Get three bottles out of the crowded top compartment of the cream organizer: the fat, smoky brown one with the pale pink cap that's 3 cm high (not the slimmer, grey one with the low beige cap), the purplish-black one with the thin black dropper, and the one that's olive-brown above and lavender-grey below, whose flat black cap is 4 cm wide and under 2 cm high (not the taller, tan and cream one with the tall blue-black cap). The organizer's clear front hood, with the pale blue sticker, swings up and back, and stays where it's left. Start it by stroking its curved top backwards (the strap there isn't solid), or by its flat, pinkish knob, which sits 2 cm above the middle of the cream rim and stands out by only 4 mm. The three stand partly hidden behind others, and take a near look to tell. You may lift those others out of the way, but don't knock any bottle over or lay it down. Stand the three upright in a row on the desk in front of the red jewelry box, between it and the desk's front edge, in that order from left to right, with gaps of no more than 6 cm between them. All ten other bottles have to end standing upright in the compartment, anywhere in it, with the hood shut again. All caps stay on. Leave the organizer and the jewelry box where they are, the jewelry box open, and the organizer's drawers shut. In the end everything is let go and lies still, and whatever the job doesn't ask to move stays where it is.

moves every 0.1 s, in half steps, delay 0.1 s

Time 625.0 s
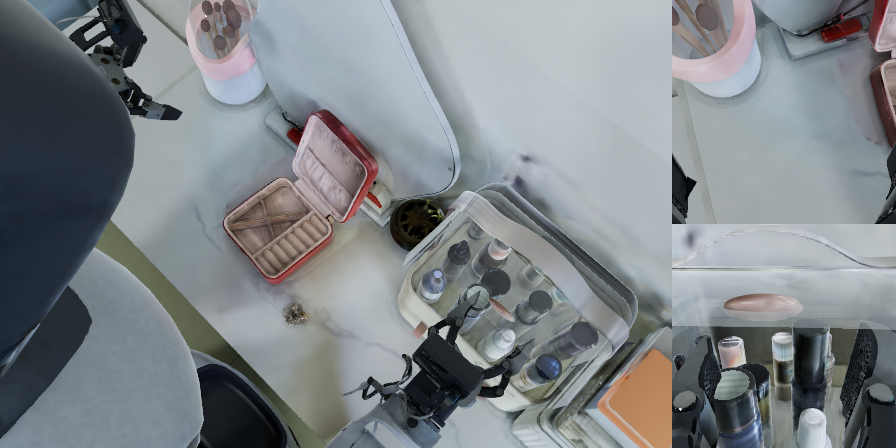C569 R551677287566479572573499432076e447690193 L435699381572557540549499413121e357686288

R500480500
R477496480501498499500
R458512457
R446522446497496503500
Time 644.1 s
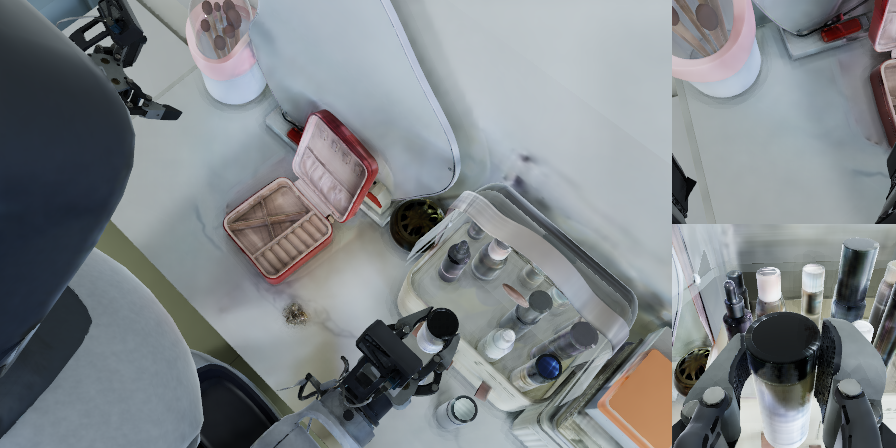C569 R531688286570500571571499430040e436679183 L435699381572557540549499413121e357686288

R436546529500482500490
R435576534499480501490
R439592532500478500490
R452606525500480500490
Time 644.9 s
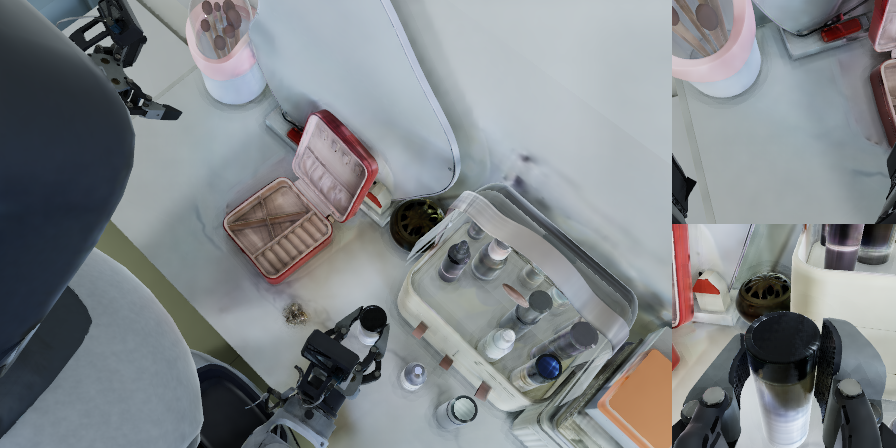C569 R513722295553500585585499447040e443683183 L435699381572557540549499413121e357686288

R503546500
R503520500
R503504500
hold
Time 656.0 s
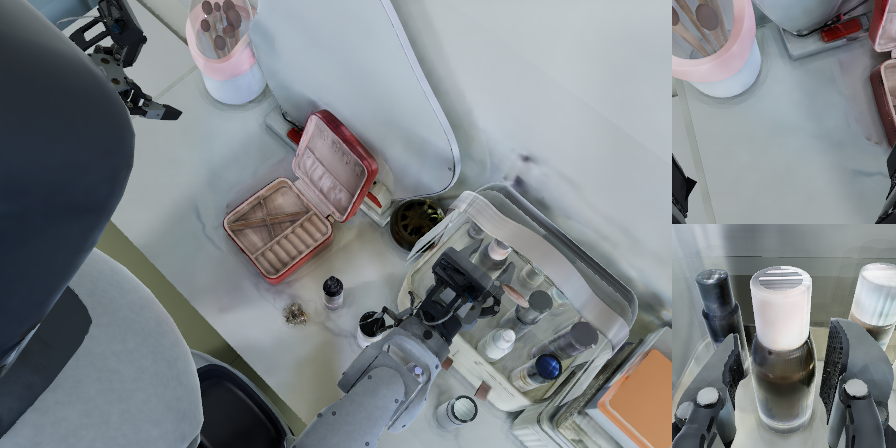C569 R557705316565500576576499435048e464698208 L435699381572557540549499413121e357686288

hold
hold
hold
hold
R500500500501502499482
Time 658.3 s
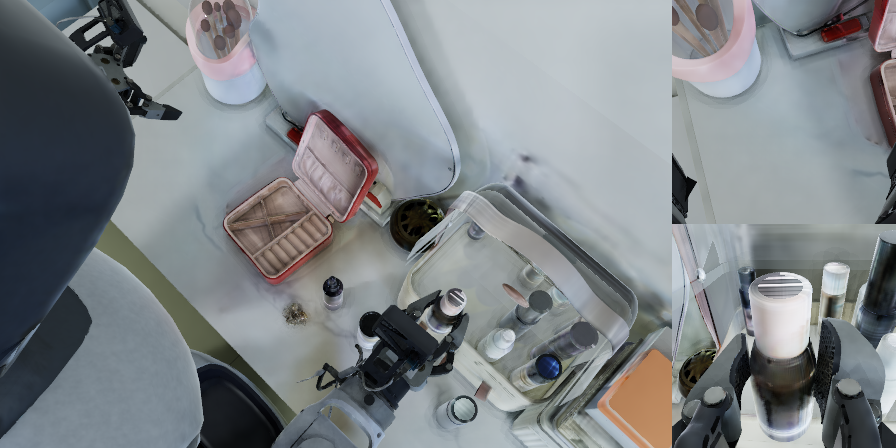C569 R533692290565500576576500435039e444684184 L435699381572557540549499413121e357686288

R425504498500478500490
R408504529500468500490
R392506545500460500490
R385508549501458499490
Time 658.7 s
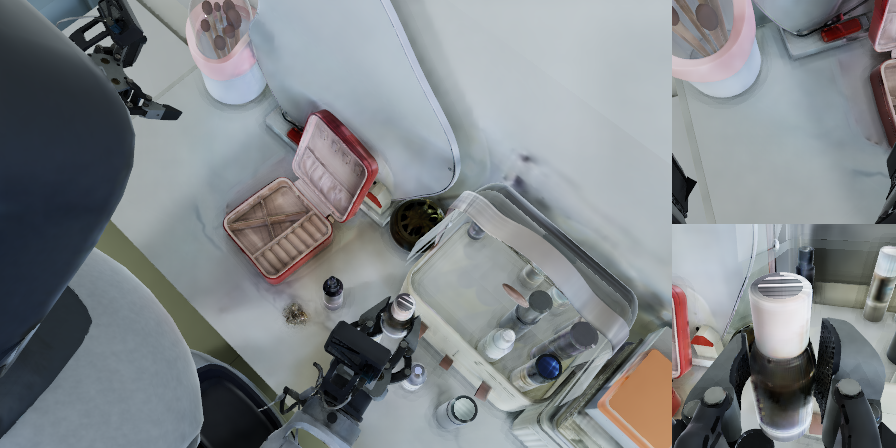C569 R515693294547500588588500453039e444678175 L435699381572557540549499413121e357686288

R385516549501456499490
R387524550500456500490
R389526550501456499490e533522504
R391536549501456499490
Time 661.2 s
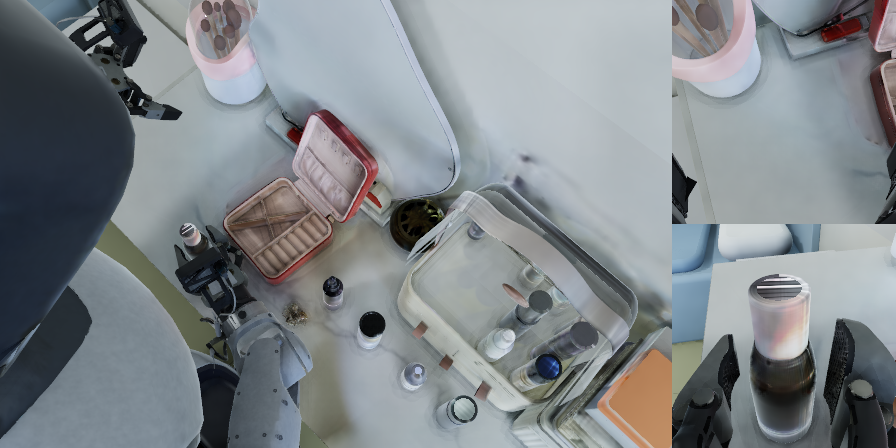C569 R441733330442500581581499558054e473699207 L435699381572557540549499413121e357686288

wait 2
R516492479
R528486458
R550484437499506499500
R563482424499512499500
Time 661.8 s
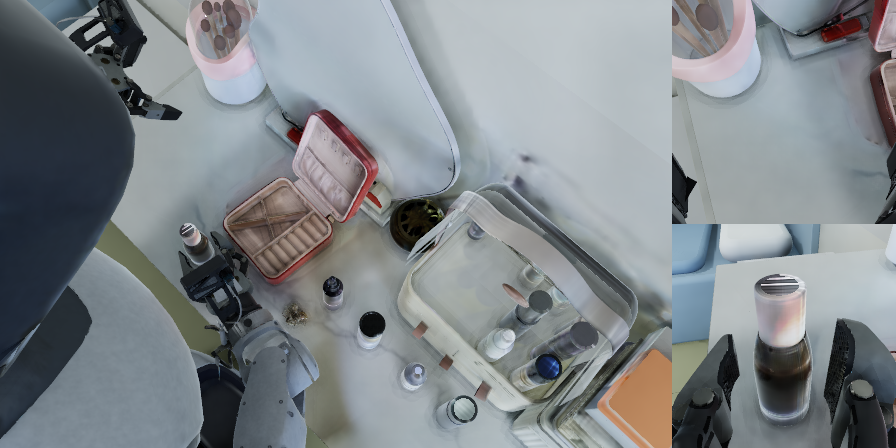C569 R446730323443499582582499557054e474698200 L435699381572557540549499413121e357686288

R577484418500526500500
R585490421500538500500
R582498430497542500500
R582504441497542500500
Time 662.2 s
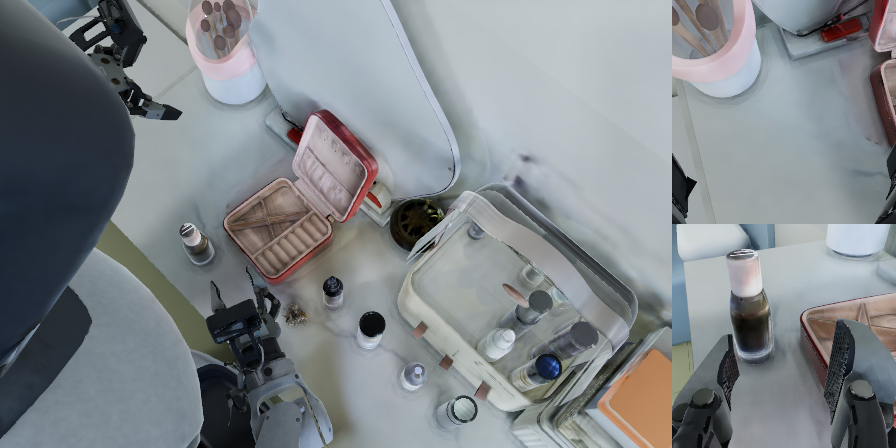C569 R463727309465500594594499535054e471692184 L435699381572557540549499413121e357686288

R579510458499542501500
R578518471499544501500
R575514476500544503500
R572514473500542503500
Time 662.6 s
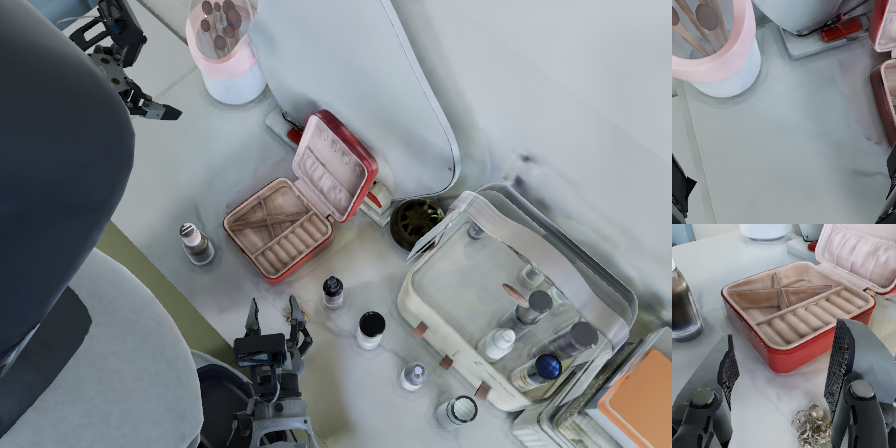C569 R479730302496500600600499504054e463688177 L435699381572557540549499413121e357686288

R571512472500542500500
R567510471500540500500
R550506476500530503500
R535504482499522501500
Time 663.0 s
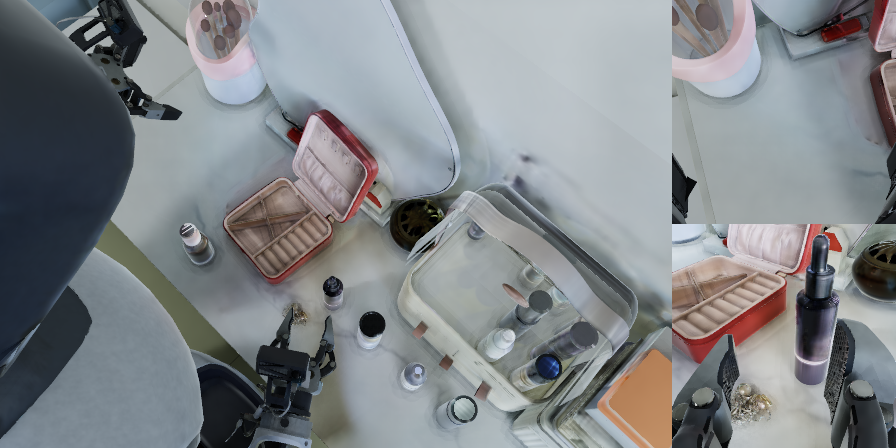C569 R492731297522500597597499478054e456686177 L435699381572557540549499413121e357686288

R518502490500512500500
R507498496
hold
hold
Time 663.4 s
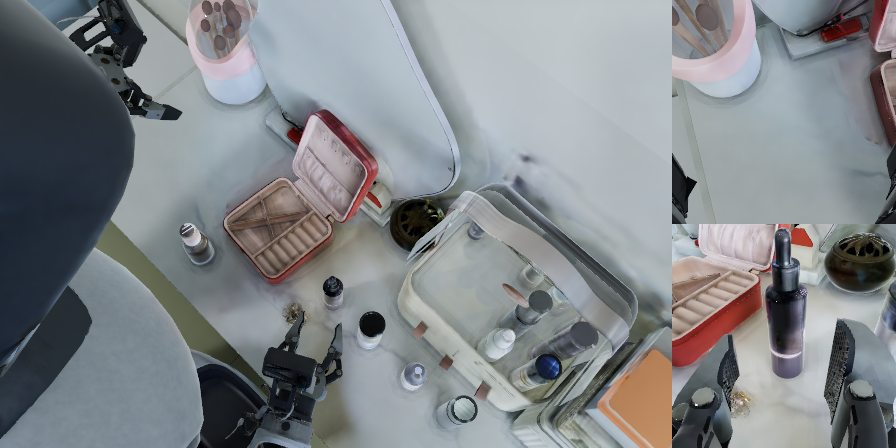C569 R494732296527500596596499473054e454686178 L435699381572557540549499413121e357686288

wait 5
R506504523
R513508547
R515508558
R514504557
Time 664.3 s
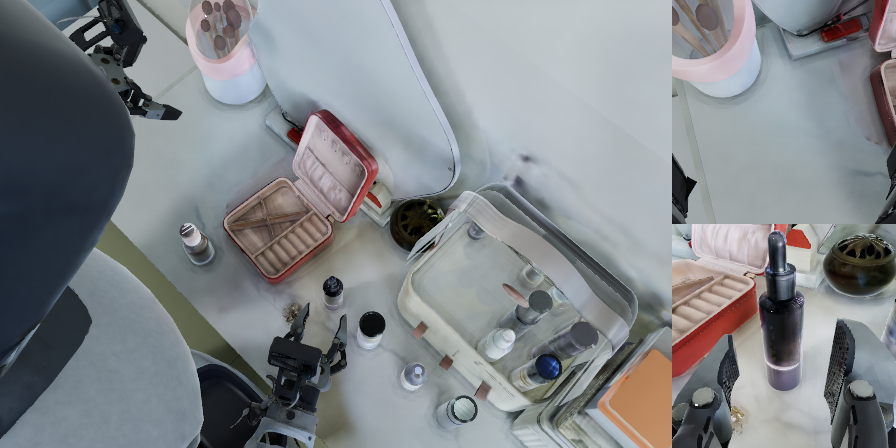C569 R496732301528500596596499472054e455688181 L435699381572557540549499413121e357686288

R511502548
R510500541
R504502524
R499502510
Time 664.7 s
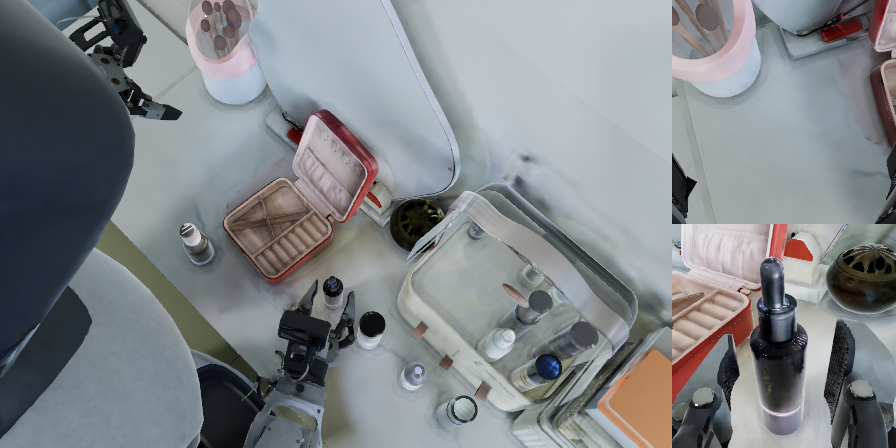C569 R499732310528499596596499472054e456692188 L435699381572557540549499413121e357686288

R496504501
R496502501
R496502501
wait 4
R500500500500500500469
R500500500500500500469
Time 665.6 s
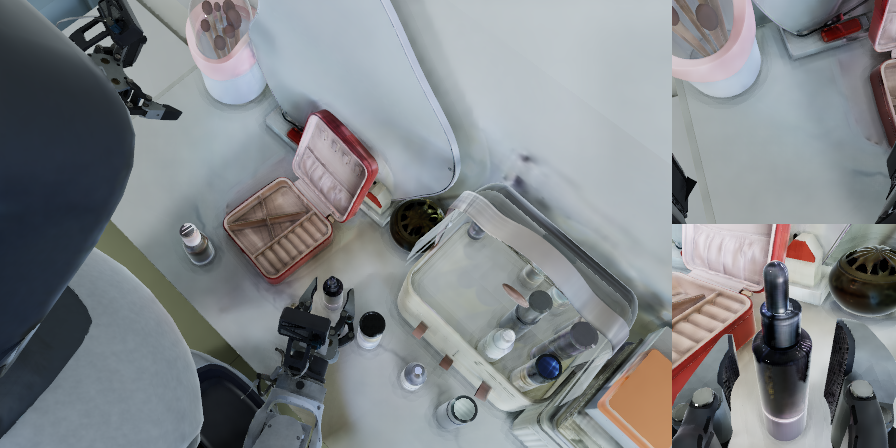C569 R499733311528499596596499472043e456692189 L435699381572557540549499413121e357686288

R500500500500500500480
R500500500500500500490
R500500500500500500490
R500500500500500500490
R497484500
R493466501500496500490
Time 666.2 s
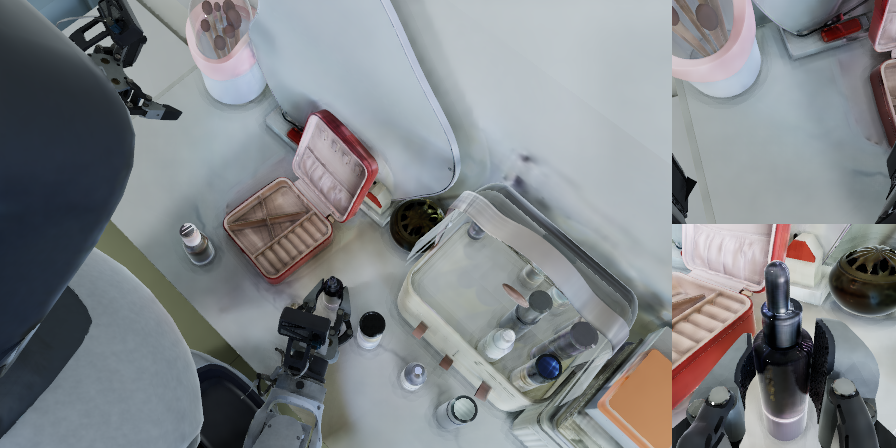C569 R498733310528500596596499472033e456691188 L435699381572557540549499413121e357686288

R473458501500488500490
R459462501501482499490
R434460501501472499490
R418454502501464499490
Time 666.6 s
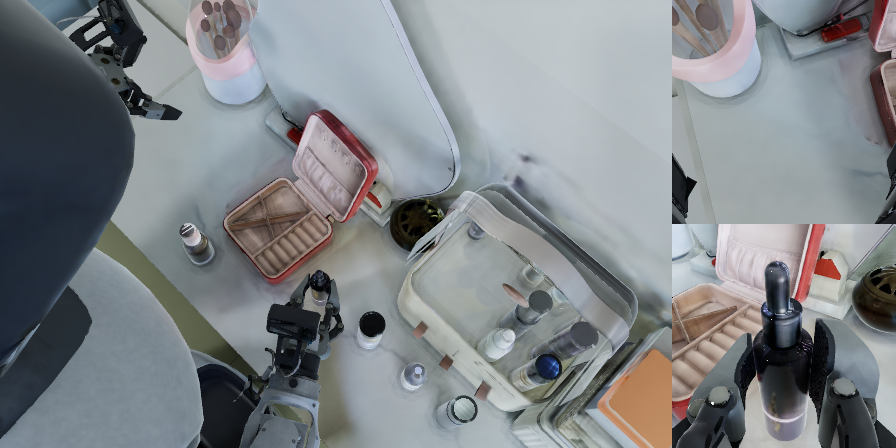C569 R490725311514500599599500486033e457690183 L435699381572557540549499413121e357686288

R411458501501460499490
R412464500501460499490
R417482504501460499490
R422494510501460499490
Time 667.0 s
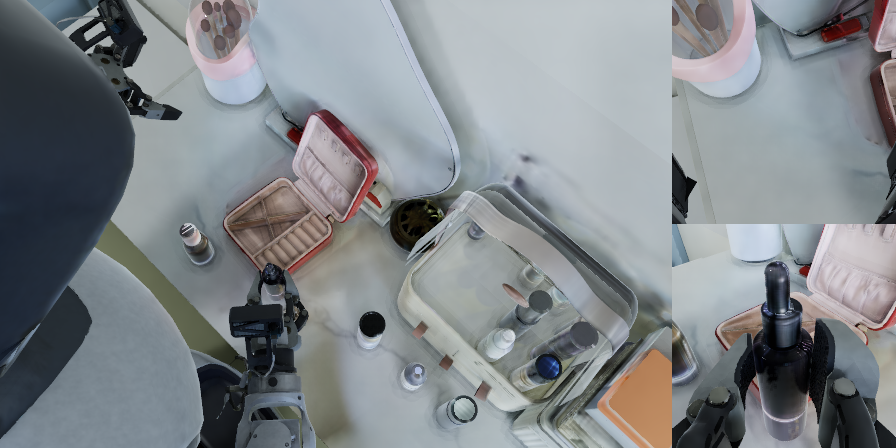C569 R471719312485500599599500515033e463690180 L435699381572557540549499413121e357686288

R429512517501460499490
R432522522501460499490
R439528529501462499490
R445528532501464499490
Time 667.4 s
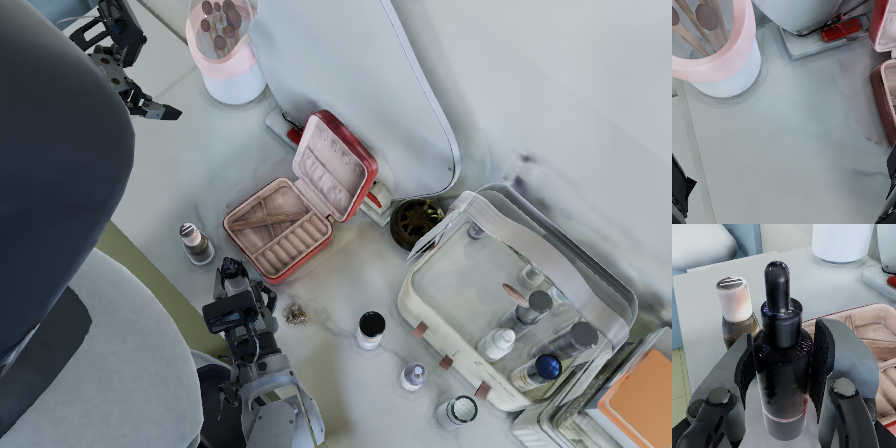C569 R456724315457500590590500543033e471694187 L435699381572557540549499413121e357686288

R459526530501472499490
R472522525503478500490
R483530517503488500490
R493538513501494499490
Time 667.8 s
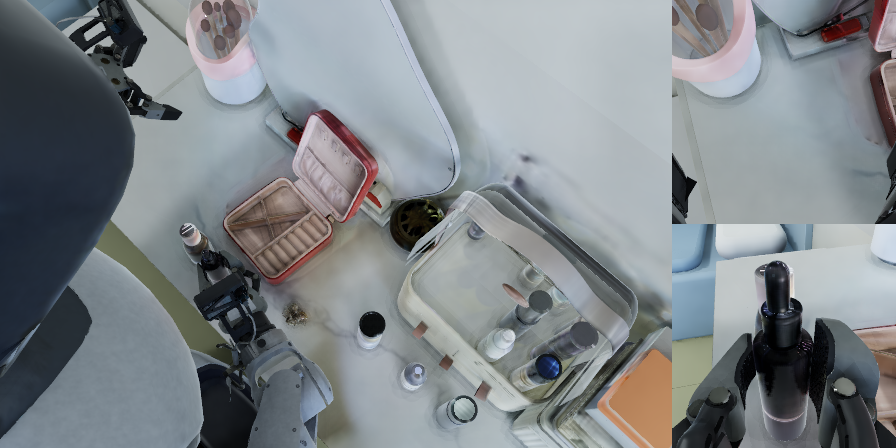C569 R449730320442500582582499558033e477697196 L435699381572557540549499413121e357686288

R497524506
R501504504
hold
hold
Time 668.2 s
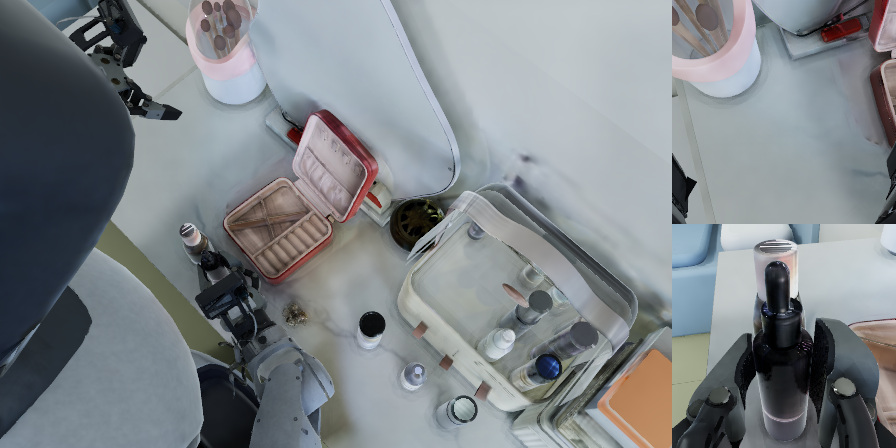C569 R449733320441500581581499559033e478698199 L435699381572557540549499413121e357686288

R503498500500502500525
R503498500500502500525
R501498501500500500517
hold
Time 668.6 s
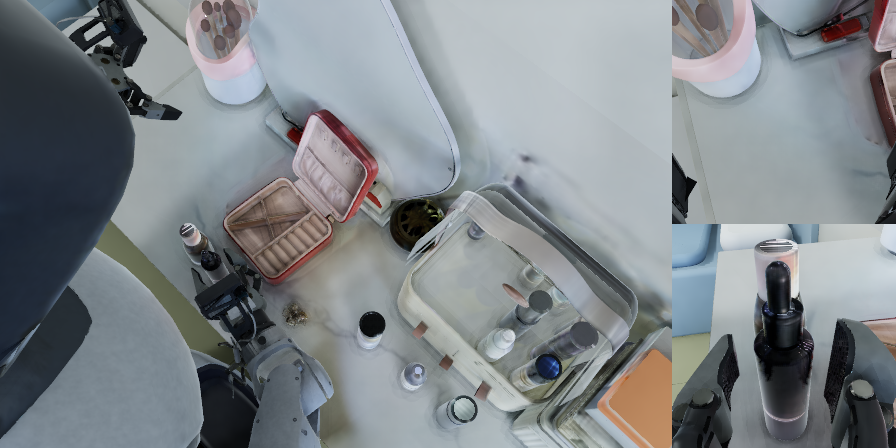C569 R449733320441500581581499559056e478698199 L435699381572557540549499413121e357686288

hold
hold
hold
R516492479
R530484456
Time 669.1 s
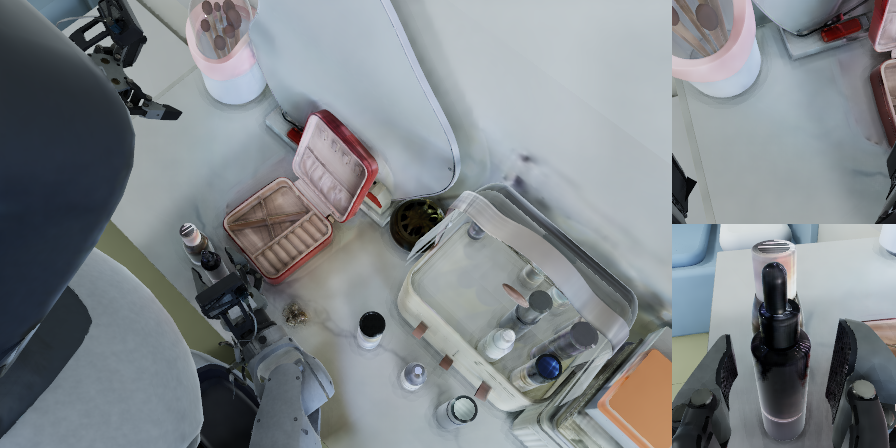C569 R450732319441500581581499559056e478697196 L435699381572557540549499413121e357686288

R550484434500508500500
R561480422500514500500
R575484420499528499500
R584488423499538499500e488452405
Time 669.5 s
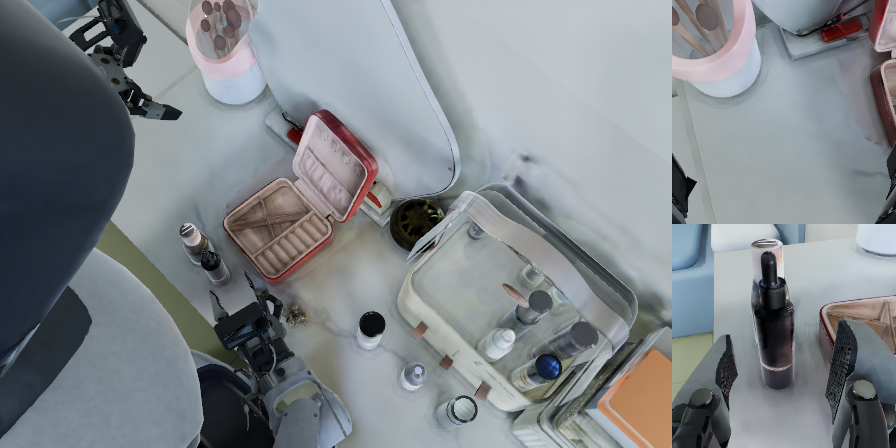C569 R463727306452500587587498548056e479692183 L435699381572557540549499413121e357686288

R578498431499542501500e475454421
R574504441499542501500
R567508456499544501500
R564512468499544501500
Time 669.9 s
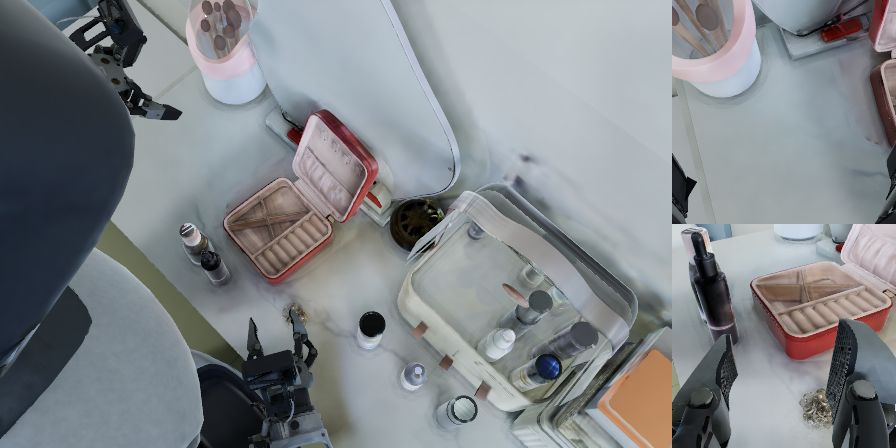C569 R477727296477500597597499523056e474685171 L435699381572557540549499413121e357686288

R561512473500544503500
R564512473500544500500
R565514469499544501500
R567514468500544503500
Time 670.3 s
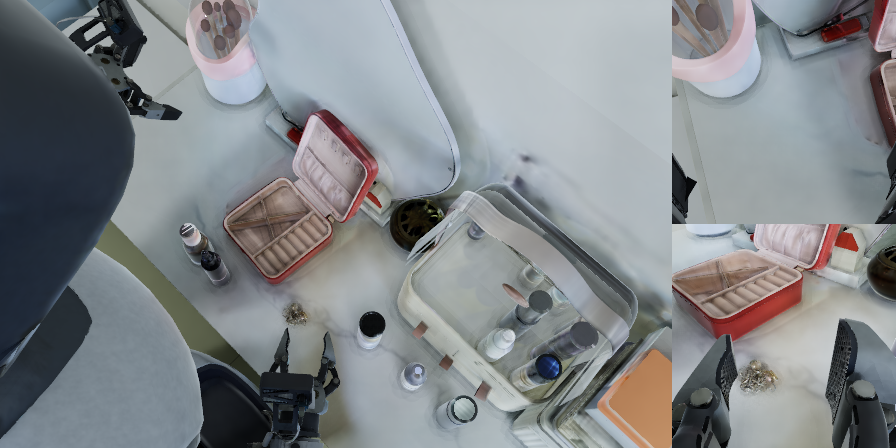C569 R492729289513500599599499487056e463682169 L435699381572557540549499413121e357686288

R565512466501544501500
R564510465500542500500
R548506472499532501500
R535504479499524501500
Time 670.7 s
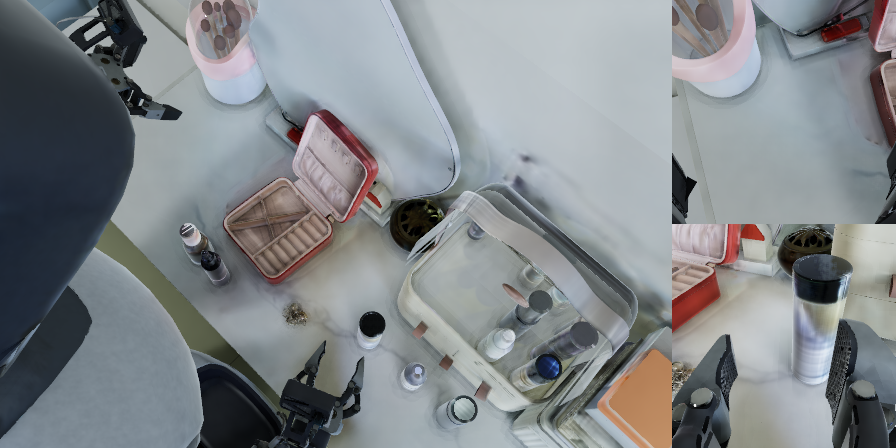C569 R504731283540500591591499460056e455681171 L435699381572557540549499413121e357686288

R518502490500512500500
R506502497
hold
hold
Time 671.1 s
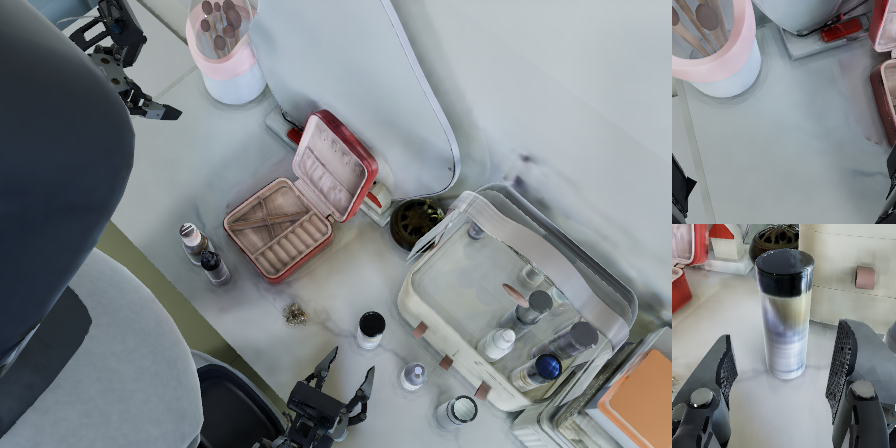C569 R507732282545500589589499455056e453681173 L435699381572557540549499413121e357686288

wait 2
R513504521
R522508543
R527504552
R524502552
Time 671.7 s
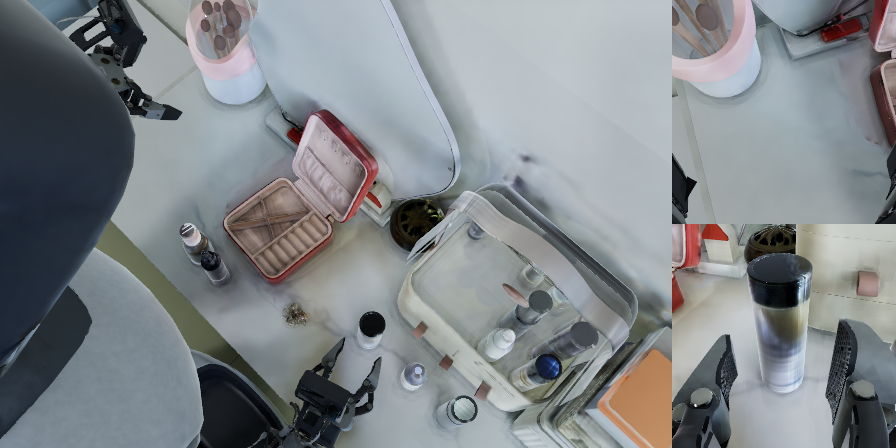C569 R511733288546500589589499454056e454685177 L435699381572557540549499413121e357686288

R521500544
R517500537
R507500521
R500500508
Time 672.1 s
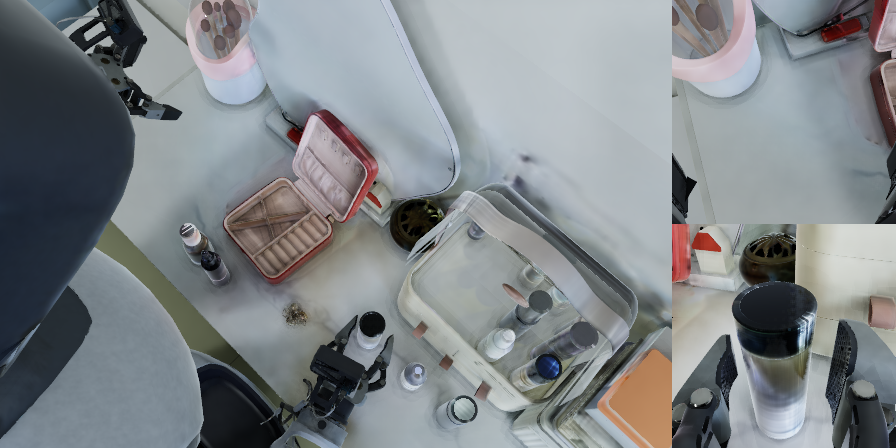C569 R515733295546500589589499454056e456688181 L435699381572557540549499413121e357686288

R496502501
R496502501
R496502501
hold
hold
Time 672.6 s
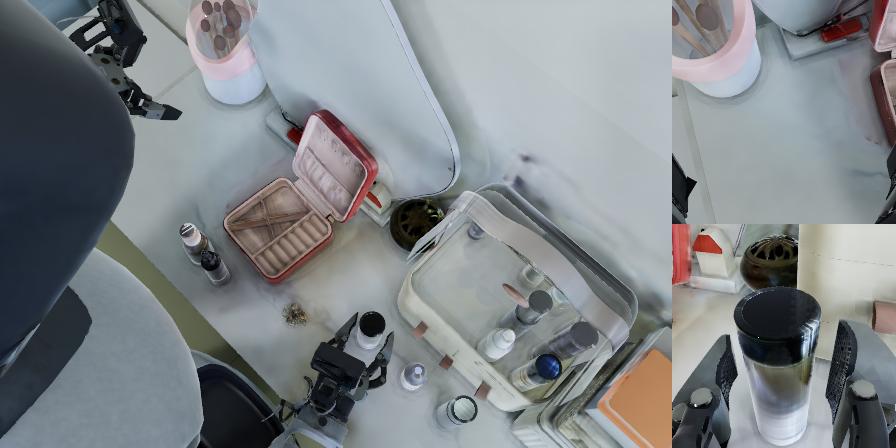C569 R514733295545500589589499455056e456689182 L435699381572557540549499413121e357686288

hold
R500502500500500500473
R500502500500500500473
R500500500500500500483
R500498500500500500491
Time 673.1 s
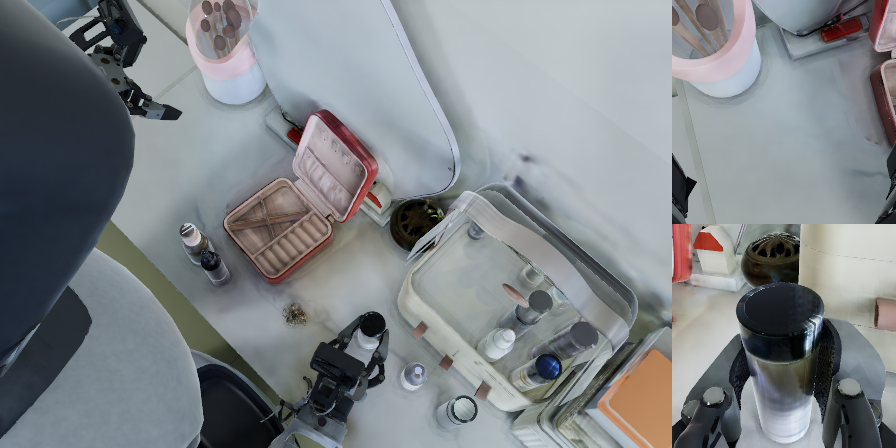C569 R514733295545500589589499455040e456688181 L435699381572557540549499413121e357686288

R500498500500500500491
R500498500500500500490
R496482501
R494468503500496500490
R480470506503486500490
R466480508501480499490
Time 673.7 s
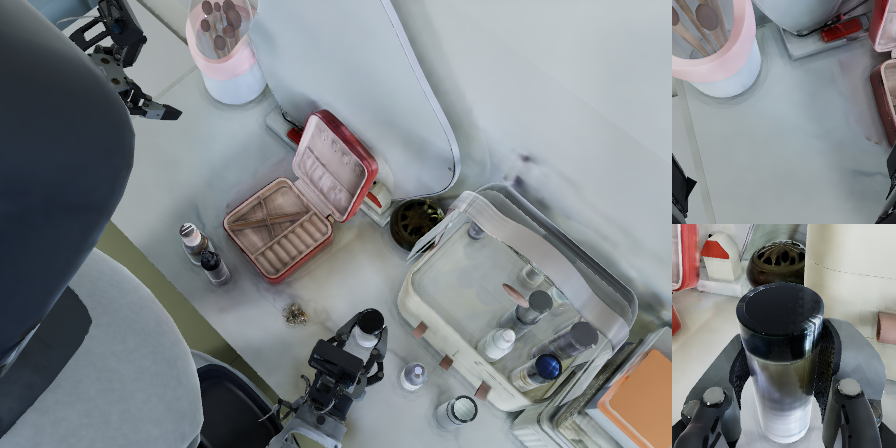C569 R512729296541500591591500459040e457687179 L435699381572557540549499413121e357686288

R449484514500472500490
R436482518500462500490
R431480518501460499490
R429480519500458497490
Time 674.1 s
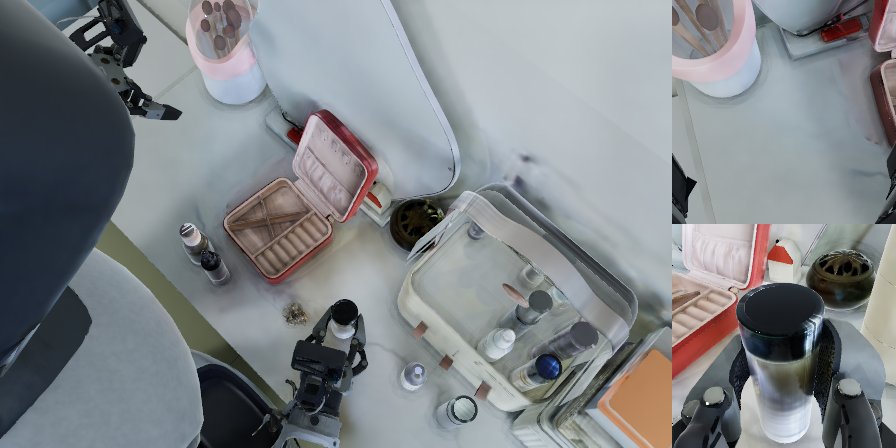C569 R499726299518500598598500482040e463687175 L435699381572557540549499413121e357686288

R424480522500458497490
R424480522501458499490
R419490524501458499490
R421496525501460499490
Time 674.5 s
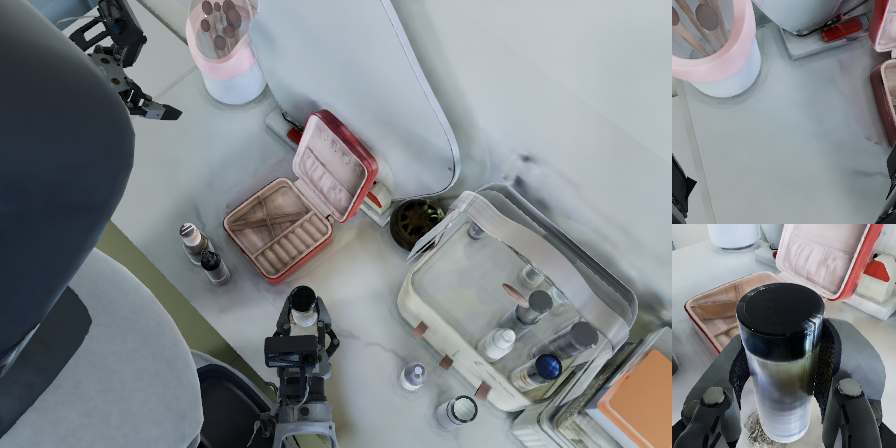C569 R483723304487500599599500513040e471688175 L435699381572557540549499413121e357686288

R421506522500460500490
R424510522501458499490
R431514521501460499490
R436514521501462499490
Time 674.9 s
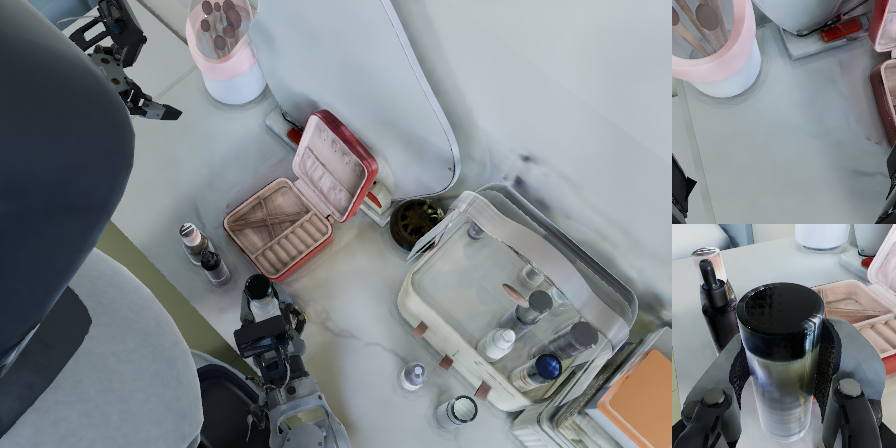C569 R466725308458500591591500542040e478691181 L435699381572557540549499413121e357686288

R449514517501470499490
R462512515501478499490
R476526510500486500490
R487536507501492501490
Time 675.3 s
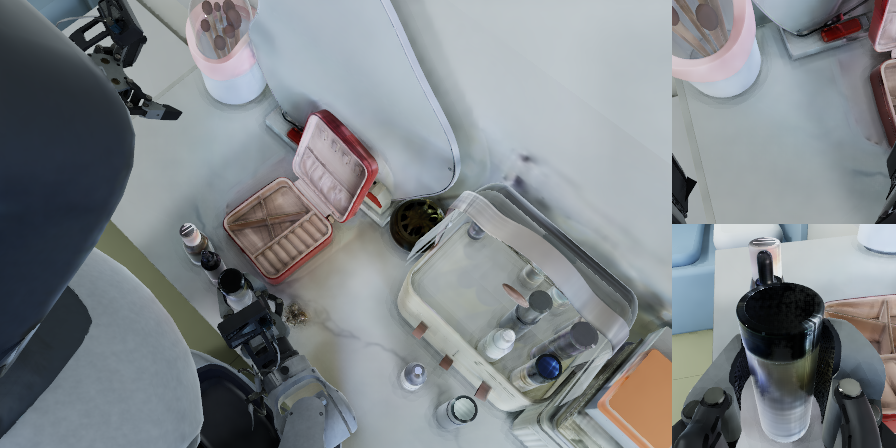C569 R458730310443500582582499557040e483695188 L435699381572557540549499413121e357686288

R496524504
R501506504
R503496503
hold
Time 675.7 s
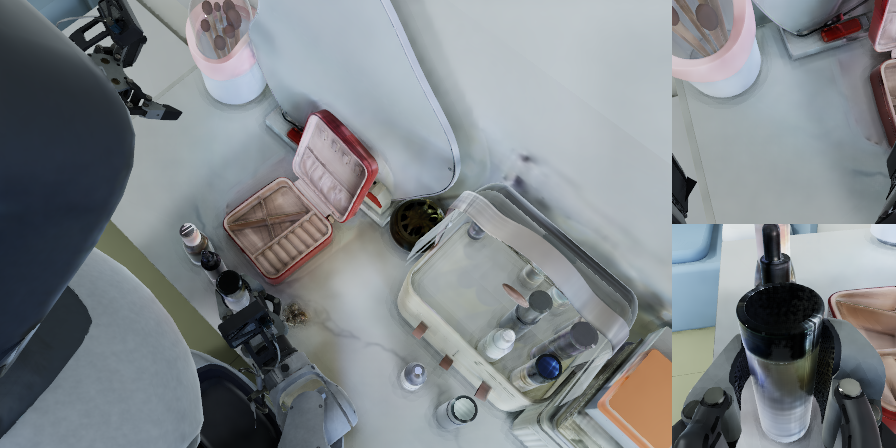C569 R457733310441500581581500559040e484696191 L435699381572557540549499413121e357686288

hold
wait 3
R501500501500500500516
R500500500500500500516
R500500500500500500511
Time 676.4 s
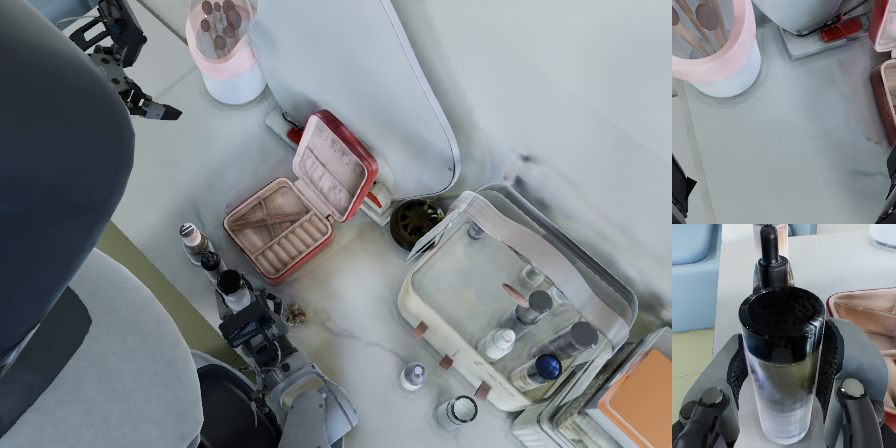C569 R457733311441500581581499559052e484696191 L435699381572557540549499413121e357686288

hold
hold
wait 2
R513494479
R527486459
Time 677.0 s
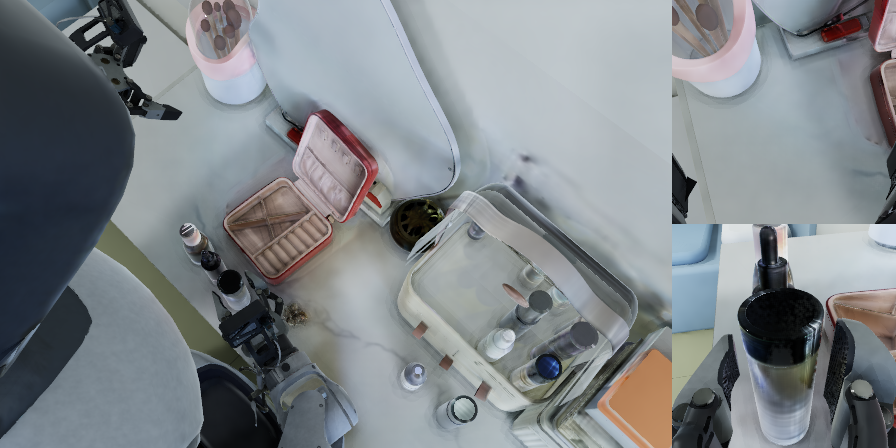C569 R458732310441499581581500559054e485694188 L435699381572557540549499413121e357686288

R550486439499506499500
R564486428497512497500
R580496427493524496500
R591504430492534494500
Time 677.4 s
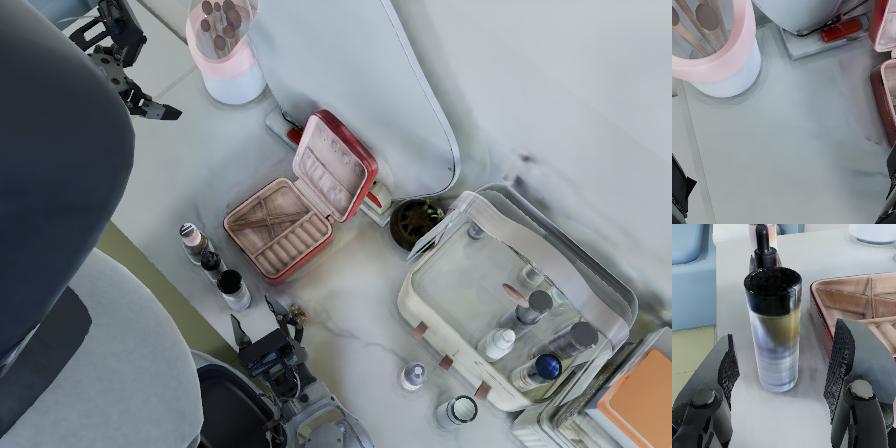C569 R471729297450501587587499550054e486688177 L435699381572557540549499413121e357686288

R588510432490540496500
R582510438489540497500
R571510444490540499500
R565508452490540499500
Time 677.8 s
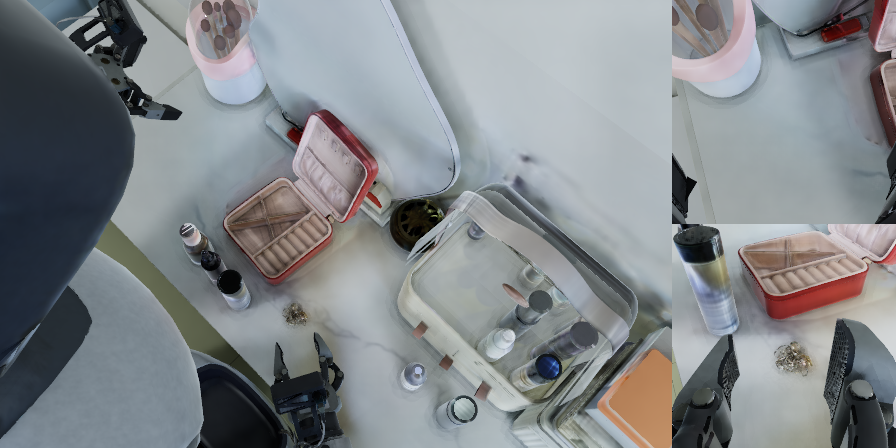C569 R488730286478508597597499522054e481680165 L435699381572557540549499413121e357686288

R554508463490540501500
R545506472492542500500
R540506478493542501500
R540506478492542503500
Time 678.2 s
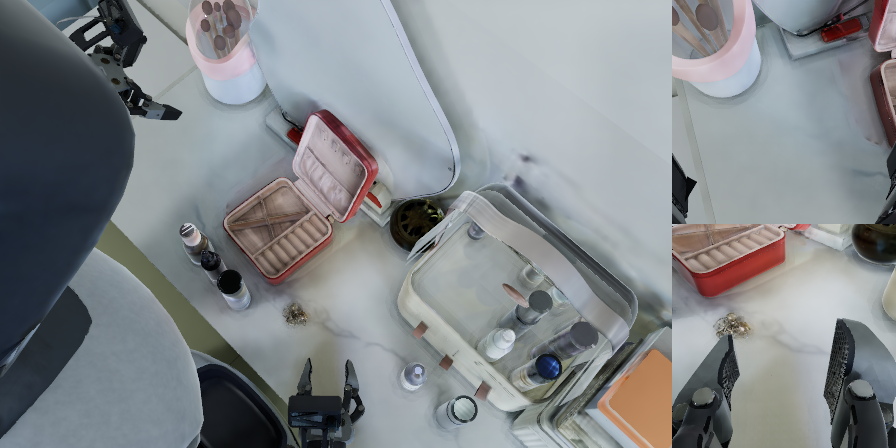C569 R499732280508514599600499492054e471675160 L435699381572557540549499413121e357686288

R545504475492542503500
R548504472493542504500
R552504471493542504500
R555504468493542504500
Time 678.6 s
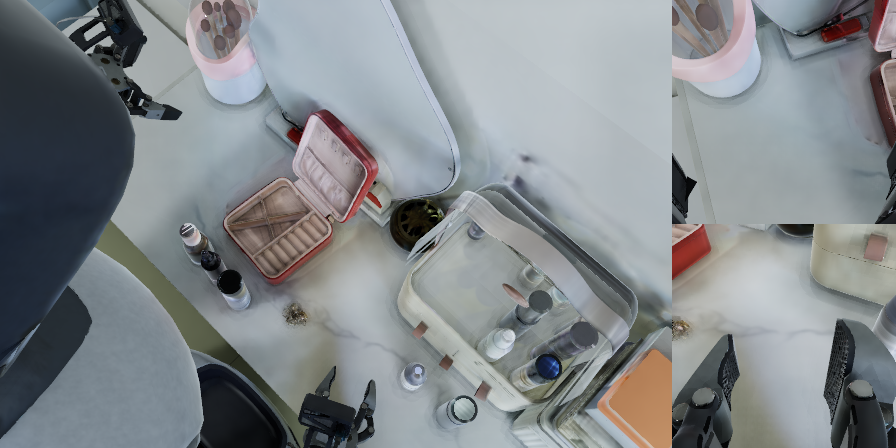C569 R509733274537520591593499463054e459673161 L435699381572557540549499413121e357686288

R557502466494540506500
R554504466494540506500
R543502475494530503500
R533500482497522503500
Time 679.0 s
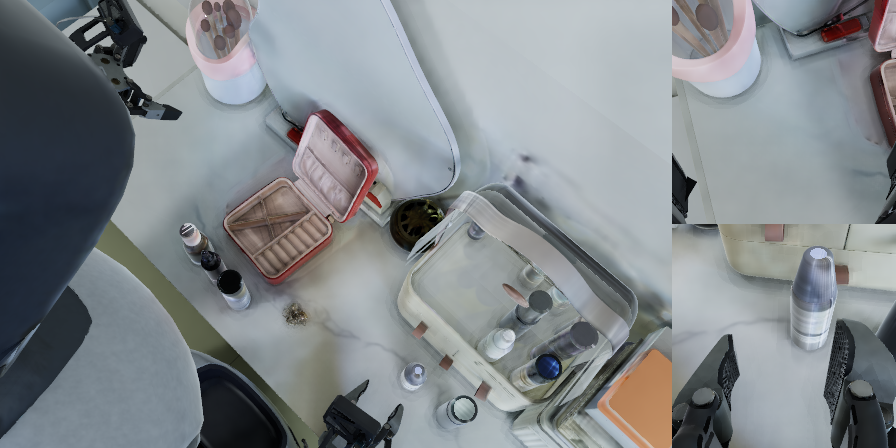C569 R519734268558525577580500440054e451673164 L435699381572557540549499413121e357686288

R518500490500512500500
R506500497
hold
hold
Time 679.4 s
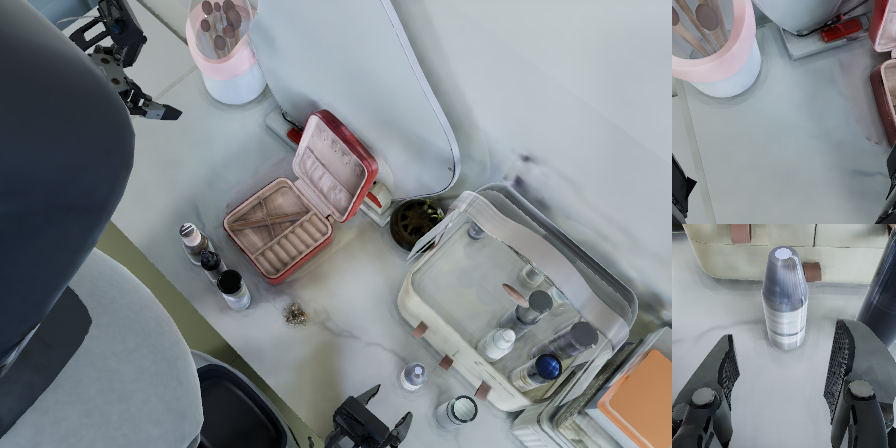C569 R521734267562526574577500436054e449674166 L435699381572557540549499413121e357686288

hold
R517504517
R532508535
R539504545
R538502547
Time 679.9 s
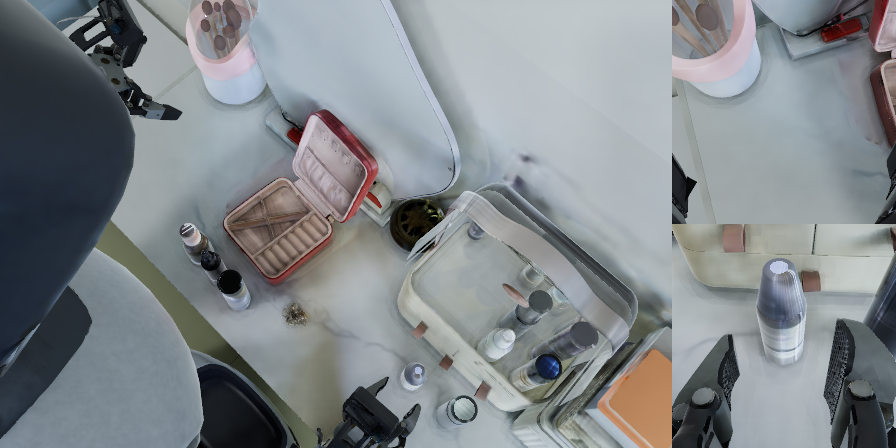C569 R526735272563526574576499435054e451678169 L435699381572557540549499413121e357686288

R531500540
R524500533
R513500518
R503500508
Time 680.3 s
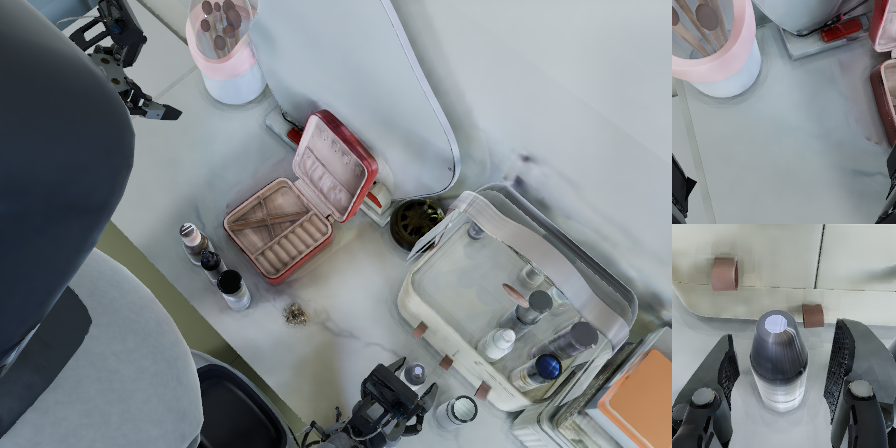C569 R532735278563525574576499435054e454682173 L435699381572557540549499413121e357686288

R497502503
R496502501
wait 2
R499502501499498501472
R500502500499498501472
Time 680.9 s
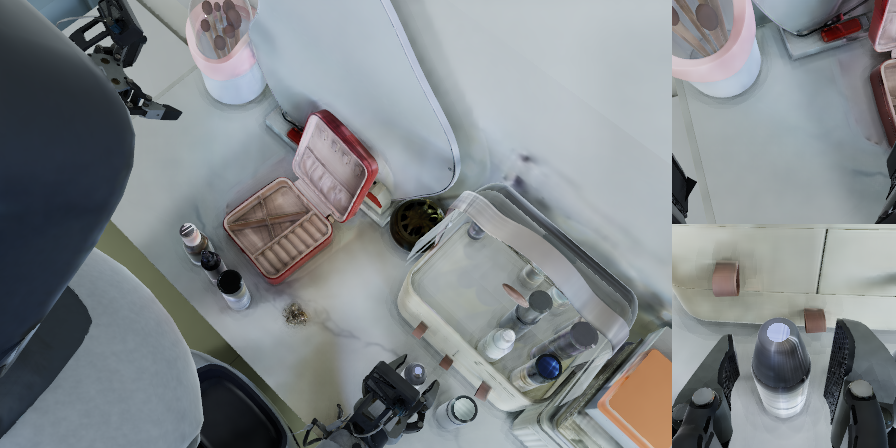C569 R531735278562526574577500436044e455683174 L435699381572557540549499413121e357686288

R500498500500500500483
R501498499500500500491
R501498499500500500491
R500498500500500500491
R500476500
R499452501
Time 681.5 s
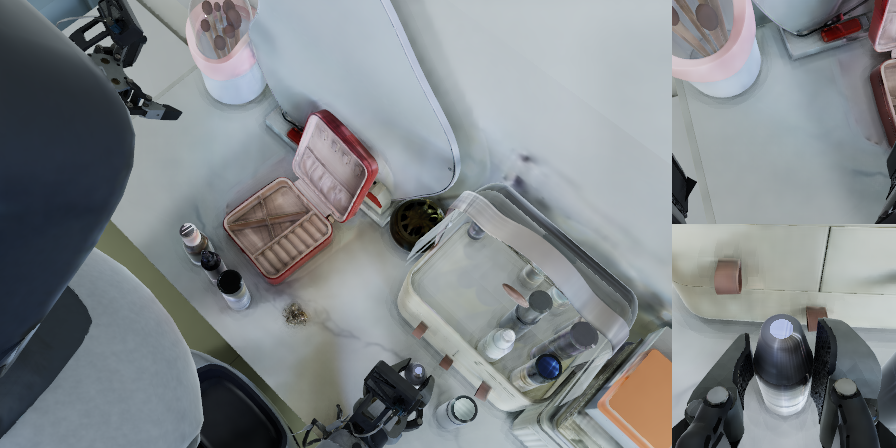C569 R531734279562527574577500436035e454682172 L435699381572557540549499413121e357686288

R494418508501494499490
R490398513501490499490
R487384518501488499490
R486378525501488499490
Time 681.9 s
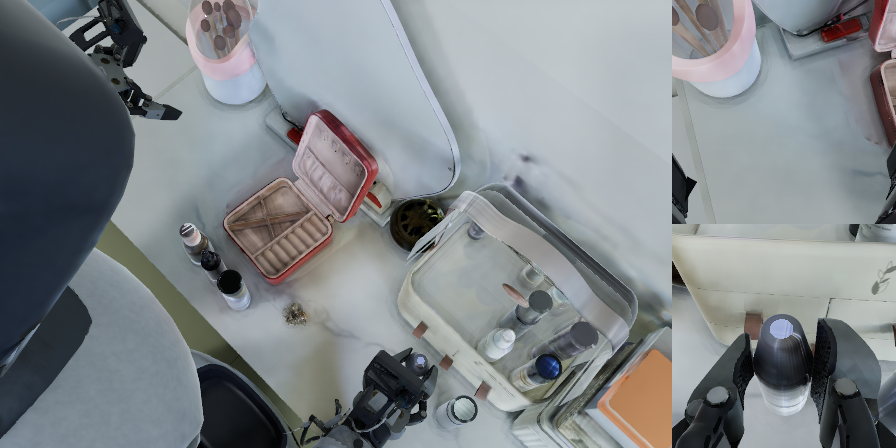C569 R529715281558527577580500440035e455679169 L435699381572557540549499413121e357686288

R487386535501486499490
R490394541501486499490
R498426547501490499490
R503454551503492497490
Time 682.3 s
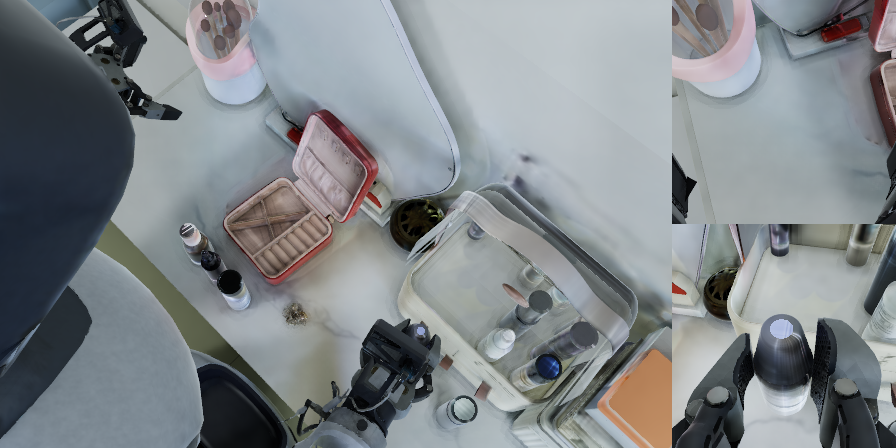C569 R527696288551527582585500447035e459680169 L435699381572557540549499413121e357686288

R517480559503494497490
R532490567
R541496567
R541494564
